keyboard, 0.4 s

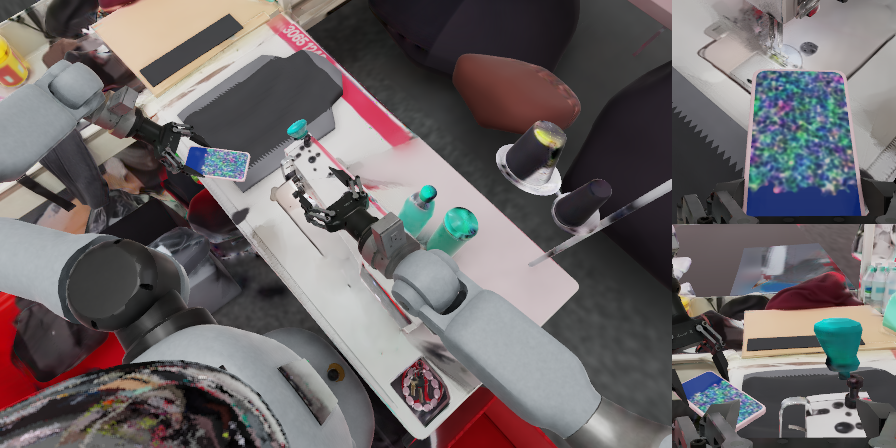R -41 687 346, -59 31 75, 79 0 62, 76. L -311 860 483, 66 75 -10, -13 -1 -99, 75. Camera 1069, 0 94 35, 100 0 0

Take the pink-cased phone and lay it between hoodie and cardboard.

R> d15 r10 w39 i2 j2 x1 L> a34 r1 w43 q11 x20
